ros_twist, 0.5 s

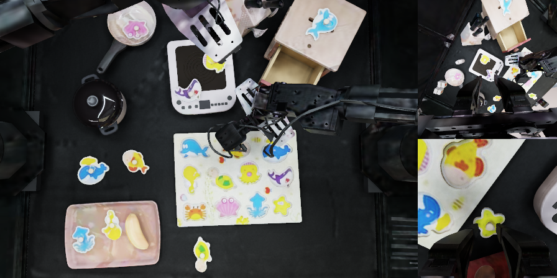R 82 -128 16, 0 -2 -100, 79 62 -2, 24. L 190 -4 260, 18 -25 -95, -80 -59 0, 26. Camera -12 3 677, 7 -2 -100, 1 -100 2

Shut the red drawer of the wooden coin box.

right_twist: {linear: {x: 0.010, y: -0.025, z: 0.126}, angular: {x: -0.41, y: -0.56, z: 0.55}}
right_gripper: {position: 0.025}
left_twist: {linear: {x: 0.000, y: 0.000, z: 0.000}, angular: {x: 0.00, y: 0.00, z: 0.00}}
left_gripper: {position: 0.025}
